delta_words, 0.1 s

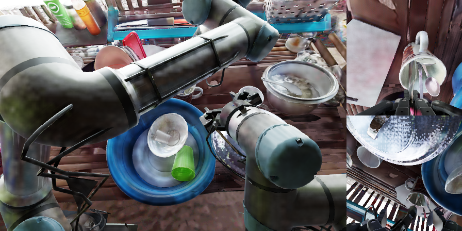R 112 489 291, -11 70 70, -86 29 -43, 74. L 18 599 503, -46 89 -6, 6 -4 -100, 7. Camera 768, -3 89 46, 100 3 0

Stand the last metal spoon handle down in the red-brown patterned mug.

R right 0 tipaway 0 open 1 L left 1 down 7 near 1 tipaway 0 open 21
